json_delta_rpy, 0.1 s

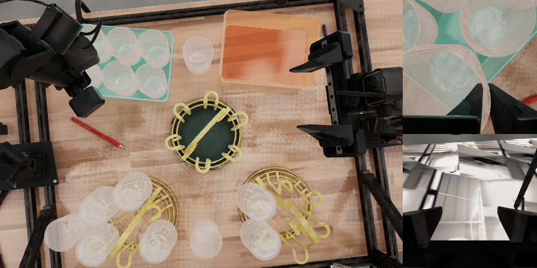R 53 -144 392, 1 92 40, -100 0 1, 79. L 182 255 149, 6 -12 -99, -88 -48 1, 4. Camera 0 9 799, 4 -1 -100, -11 -99 1

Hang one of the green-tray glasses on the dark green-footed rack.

{"right": {"position": {"x": 2.4, "y": 6.1, "z": -2.7}, "rotation": {"roll": -0.2, "pitch": 0.1, "yaw": 0.0}, "grip": 1.00}, "left": {"position": {"x": -2.2, "y": -1.0, "z": 8.1}, "rotation": {"roll": -1.9, "pitch": -0.4, "yaw": -0.3}, "grip": 0.00}}
